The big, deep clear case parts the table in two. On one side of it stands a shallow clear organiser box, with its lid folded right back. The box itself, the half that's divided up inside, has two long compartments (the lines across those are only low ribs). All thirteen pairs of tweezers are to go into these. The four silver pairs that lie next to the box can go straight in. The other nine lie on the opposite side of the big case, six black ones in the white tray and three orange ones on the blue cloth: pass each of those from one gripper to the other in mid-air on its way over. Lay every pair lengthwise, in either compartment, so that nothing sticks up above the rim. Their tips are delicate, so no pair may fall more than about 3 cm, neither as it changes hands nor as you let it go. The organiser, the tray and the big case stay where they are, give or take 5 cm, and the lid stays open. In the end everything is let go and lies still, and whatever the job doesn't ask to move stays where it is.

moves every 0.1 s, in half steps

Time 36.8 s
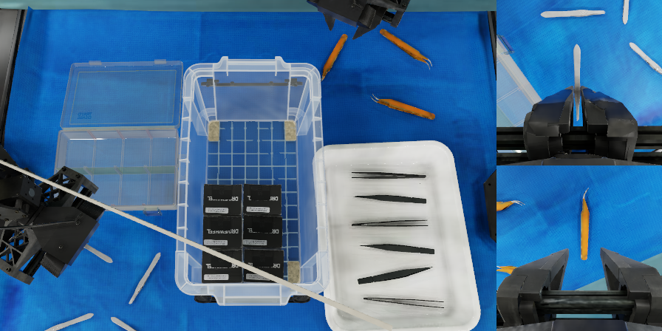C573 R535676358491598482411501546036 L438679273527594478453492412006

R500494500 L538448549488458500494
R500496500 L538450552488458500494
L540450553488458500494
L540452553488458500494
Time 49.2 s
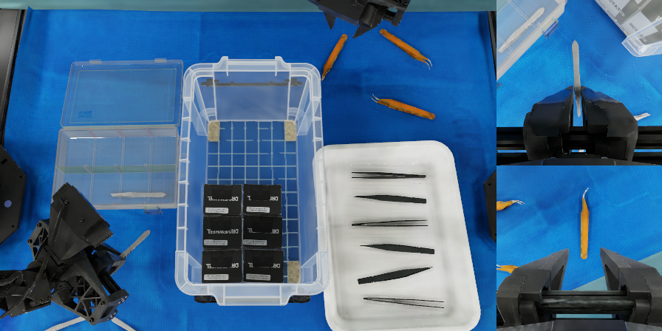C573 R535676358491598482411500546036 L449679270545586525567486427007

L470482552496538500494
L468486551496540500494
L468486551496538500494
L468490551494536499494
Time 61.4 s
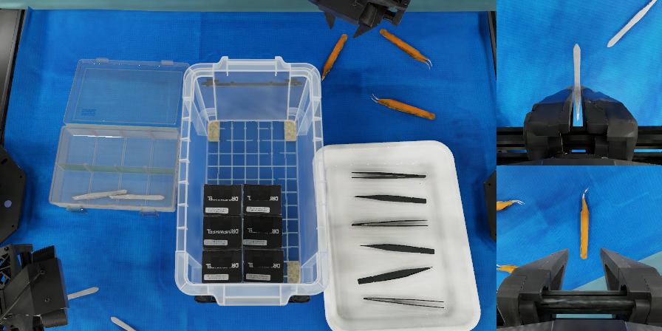C573 R535676358491598482411500546036 L431682256532594513527504404006

L513486562506502501494
L513490562506504501494
L515488571510510504494
L523484585510508504494
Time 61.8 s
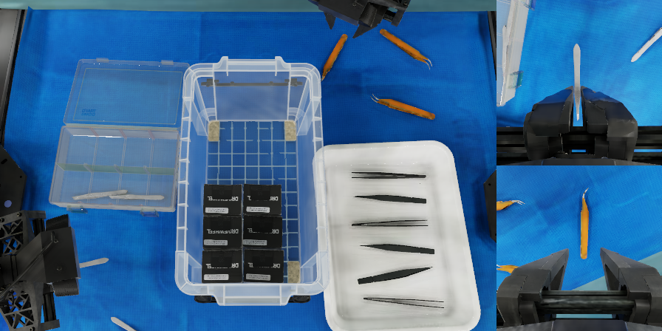C573 R535676358491598482411500546036 L435678267533593515521508403006

L512492560506502501494
L512494560506502501494
L514492568508510503494
L521488584508508503494
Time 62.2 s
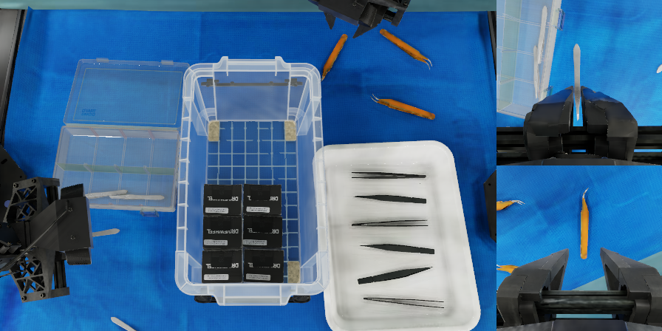C573 R535676358491598482411500546036 L439675278534593517515513402006

L512494560505502503494
L512496557505504503494
L516494564505510503494
L523490580506508501494
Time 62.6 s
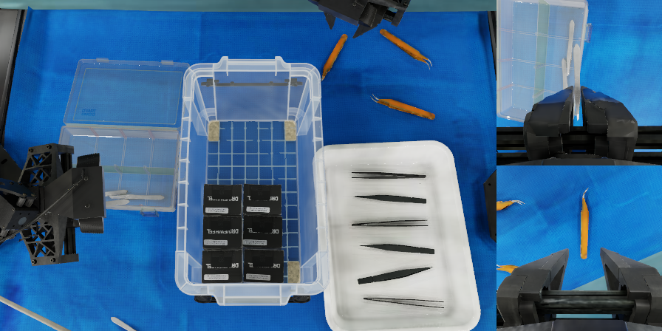C573 R535676358491598482411500546036 L442674289533593519508517402006

L517492556
L519490552503502499494
L526488556504508498494
L527488566506506499494
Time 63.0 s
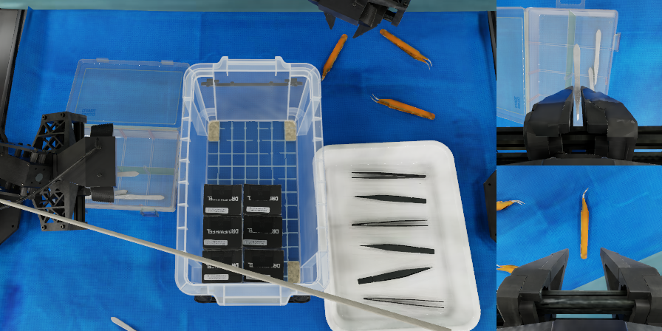C573 R535676358491598482411500546036 L445672299533592521503521402006

L523492557
L520500543501500498494
L518508535
L514510530501500498494
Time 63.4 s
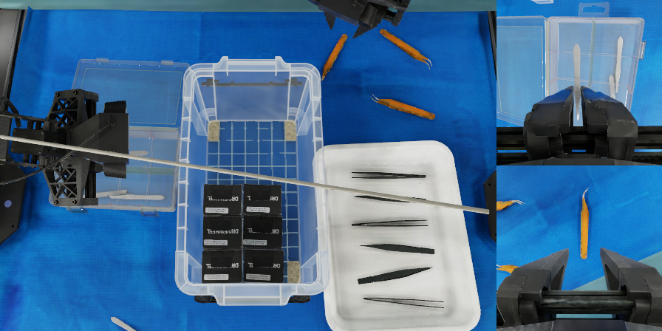C573 R535676358491598482411500546036 L448673307533592522501523403006

L512510526
L511506524
L512504519
L510504518499500497494
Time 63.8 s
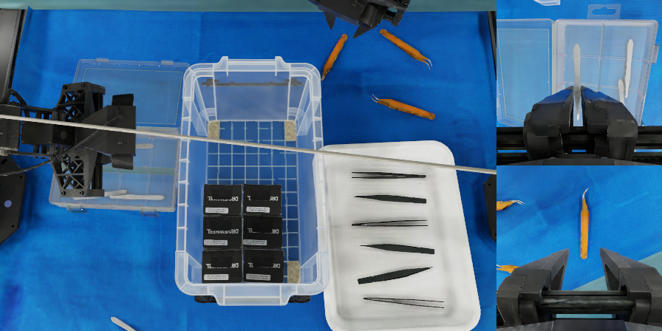C573 R535676358491598482411500546036 L449674310533592522500523403006

L510506518
L510506518
L508502514
L505498508
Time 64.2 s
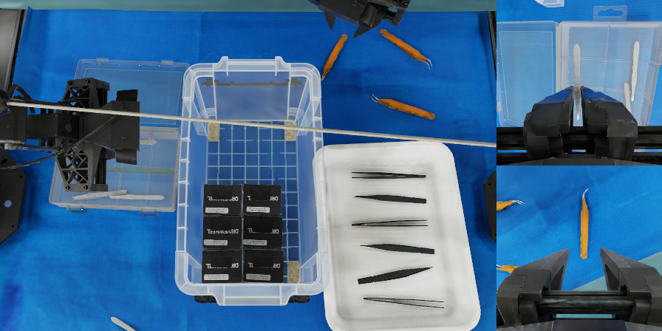C573 R535676358491598482411500546036 L450675312533592522500523403006

L506496506
L503498507
L504498505
L504498505
L504498505
L504498505
L504496505
L502498504
hold
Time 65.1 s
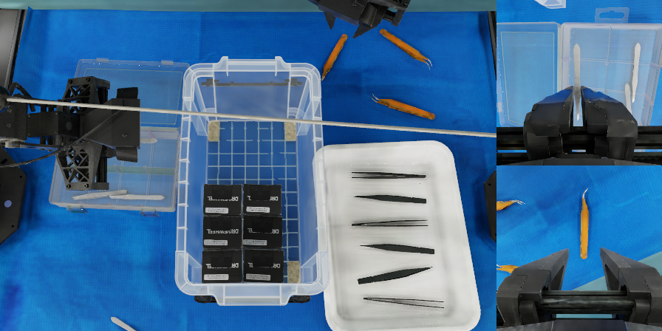C573 R535676358491598482411500546036 L450675312534592522501523403006

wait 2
L503510502501502498494
L505520503
L503538507500506500494
L497554508499508502494
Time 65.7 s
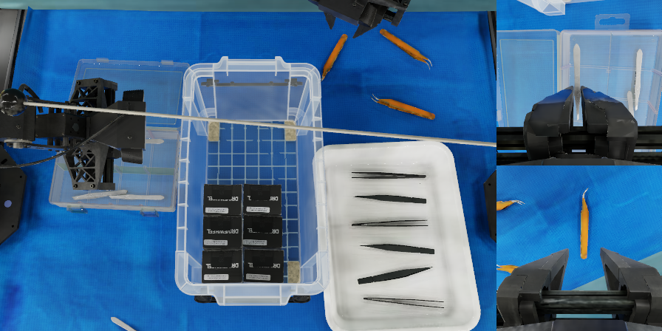C573 R535676358491598482411500546036 L453679313536591521498524403006

L492558509
L489554507
L488544504
L488538504
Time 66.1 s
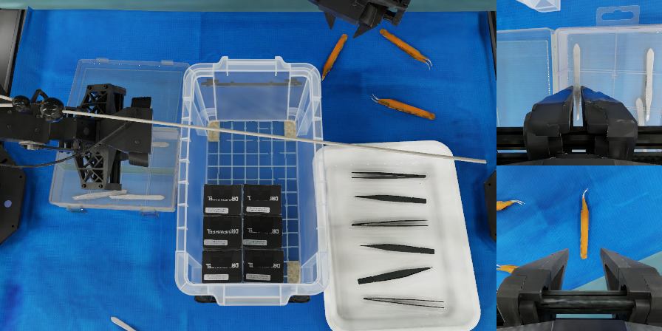C573 R535676358491598482411500546036 L453686315537591521496524403006

L487528502
L488522500
L487514499500500504514
L486510496500500504507
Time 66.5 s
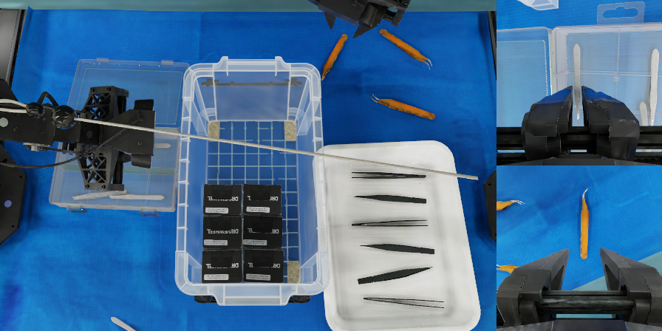C573 R535676358491598482411500546036 L453688315536591521496524403012

L487508499
L485508498
L486508496
L488506497
L488508497
L487494494
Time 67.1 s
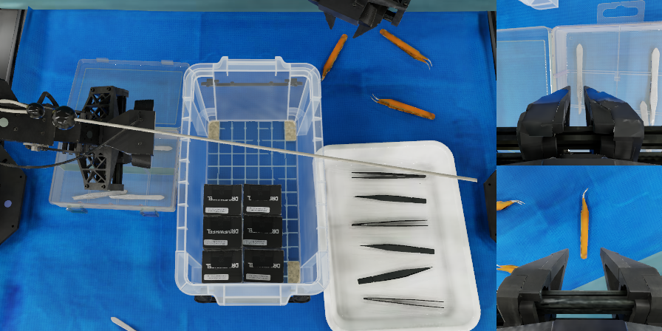C573 R535676358491598482411500546036 L453688315536591521496524403013

L486478492
L491450469
L495432447498502499500
L500446425496510500514
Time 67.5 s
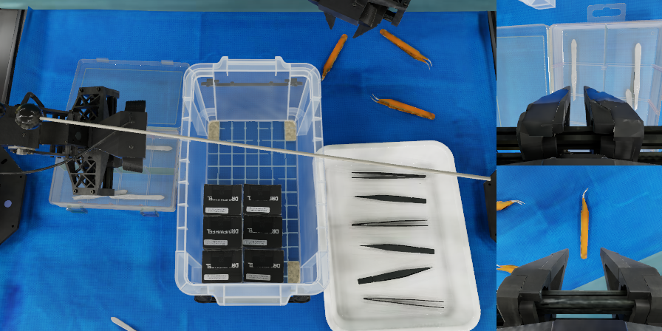C573 R535676358491598482411500546036 L451681310535592520496523403016

L499470415492514502514
L498484412491518504508
L499492441494512501500
L499492441494512501500
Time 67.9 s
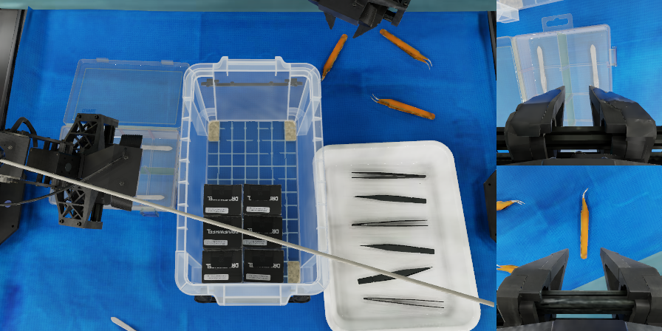C573 R535676358491598482411500546036 L452678298535593514487519403026

L499492429492512502500
L500492413490518501500
L500494439493514500500
L499494441494512501500
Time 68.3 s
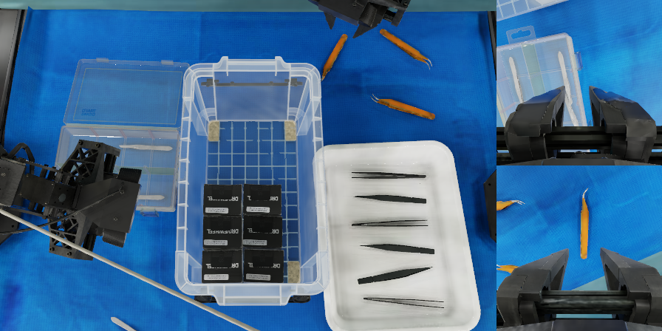C573 R535676358491598482411500546036 L452677286535593506479514403026

L498494431492512502500
L497496411492518502500
L496498439494514501500
L498498440494514501500
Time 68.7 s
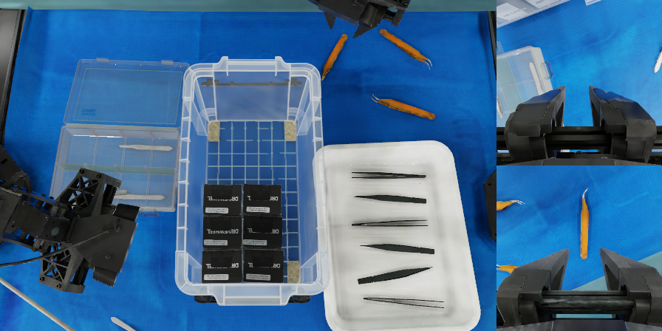C573 R535676358491598482411500546036 L452676274535594500471510405026

L498500431493514503500
L497500414491518504500
L497500437493512503500
L498500440493512503500
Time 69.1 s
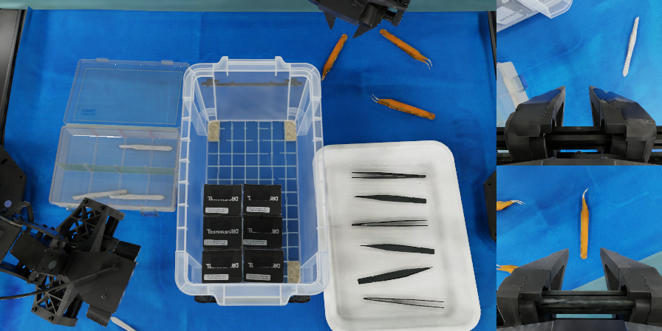C573 R535676358491598482411500546036 L452676262533594493463506407026

L500500432493514503500
L497502425492516502500
L497500437493514500500
L497508451496510500500
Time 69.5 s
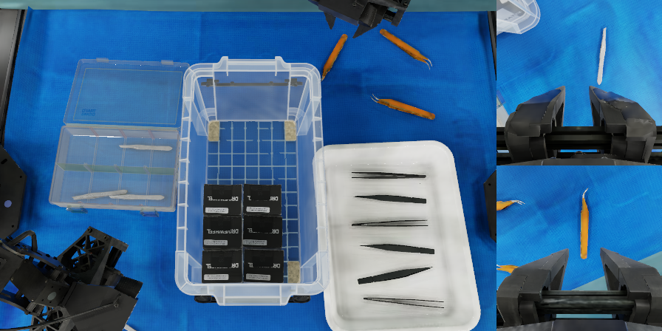C573 R535676358491598482411500546036 L452677252531594487457502410026

L497514460497508501500
L496516465
L497512470
L497508475
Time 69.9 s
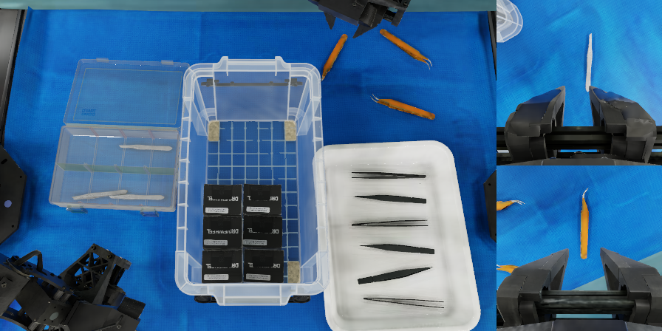C573 R535676358491598482411500546036 L452680247530594486455501411026

L497508479
L497508479498504499500
L498508480
L498508480
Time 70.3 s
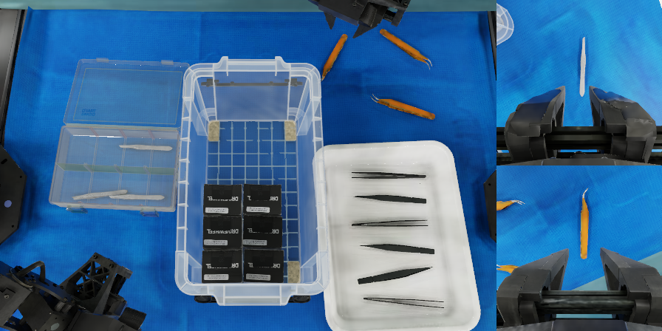C573 R535676358491598482411500546036 L452681244530594485455500411026

L498504485
L496500488
L495498492
L496498495
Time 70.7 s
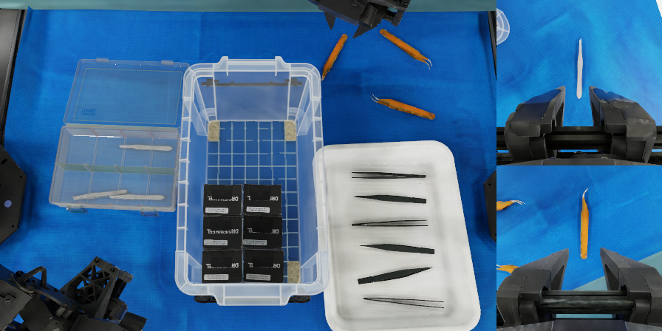C573 R535676358491598482411500546036 L452682243530594485454500411026

L496498495
L496498495
L496498495
L496498495
L496498495
L496498495
L496498495
L496498495
L496498495
L498498496
hold
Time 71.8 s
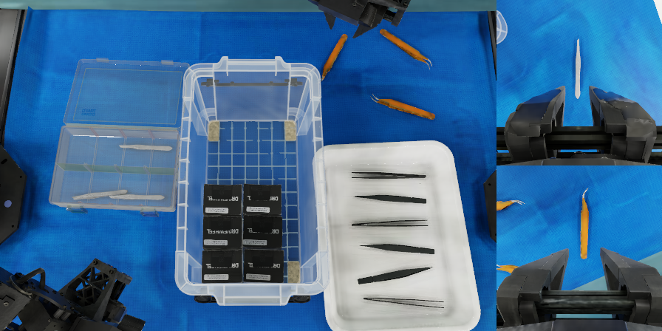C573 R535676358491598482411500546036 L452682243530594485454500411026

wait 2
L505508496501502503500
L510520495503502507500
L513536494505504510500
L514548497507504511500
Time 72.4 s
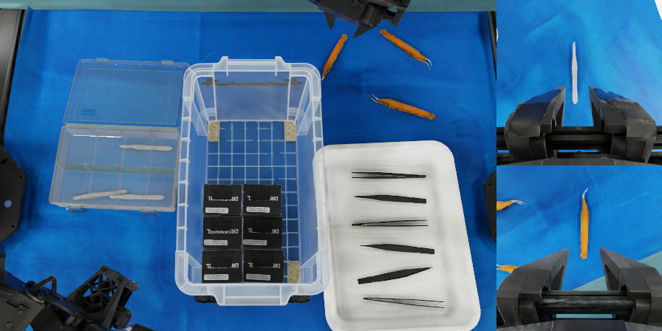C573 R535676358491598482411500546036 L453686241526595486451500413026

L511546502506500509500
L510536504
L507526504
L504522505
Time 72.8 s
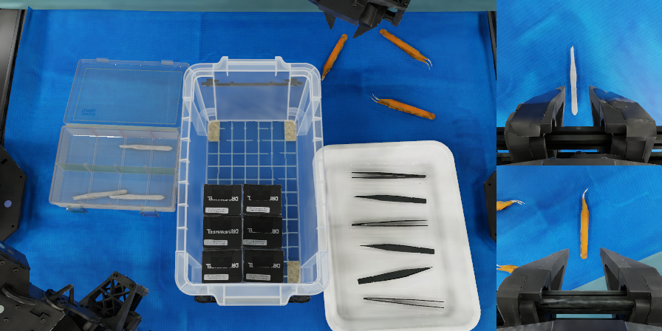C573 R535676358491598482411500546036 L454692240524596487451501413026

L504516505499498502496
L500514507
L502512508500498500491
L501510510502498501493
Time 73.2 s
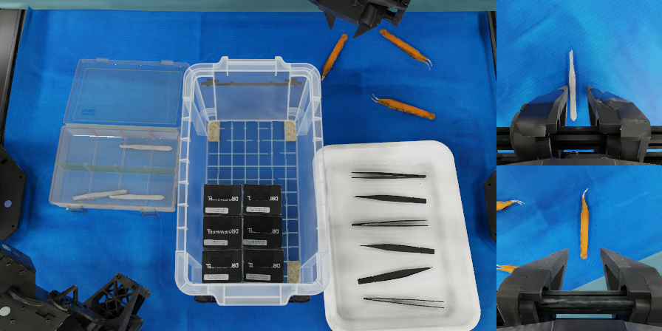C573 R535676358491598482411500546036 L454694240524596486451500413019

L500510512502498501489
L498508511501498503492
L496506510
L495508511
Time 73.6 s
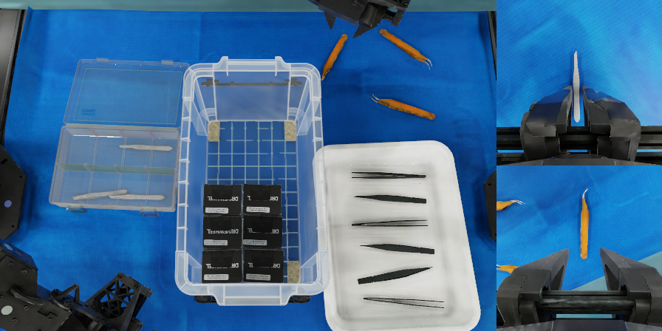C573 R535676358491598482411500546036 L455694240524596486451500413010

L495508511
L495508511
L494508510503498502490
L494508510503498502490
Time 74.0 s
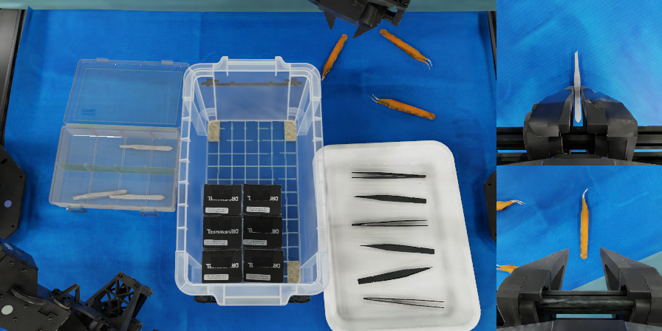C573 R535676358491598482411500546036 L455694240525596486451500413006

L494508510502498504494
L495506508502498504494
L492508509502498504494
L492492509
L495476508
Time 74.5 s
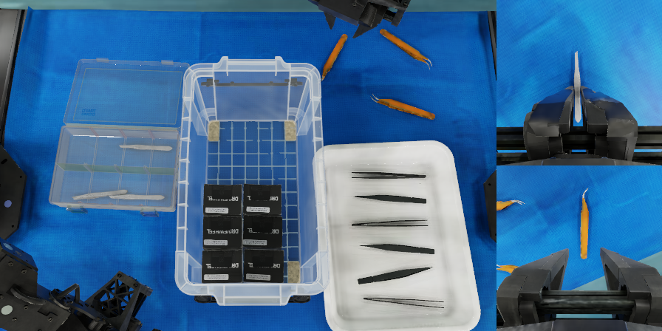C573 R535676358491598482411500546036 L454694241524596487452500412006

L490444531503496502494
L489418552504492498494
L486426571507486497494
L480452584508482498494
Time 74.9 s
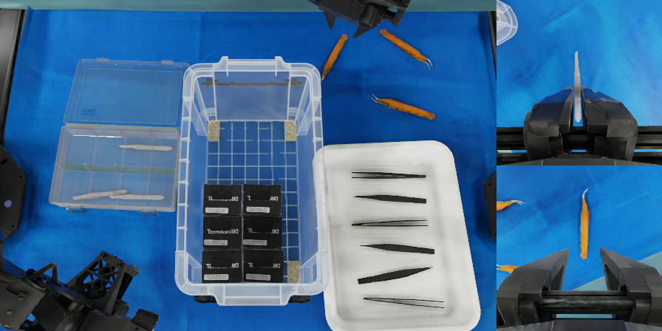C573 R535676358491598482411500546036 L453682246525596490454502411006

L476468588509482501494
L480482566506486501494
L479486567507486500494
L479488576509484501494
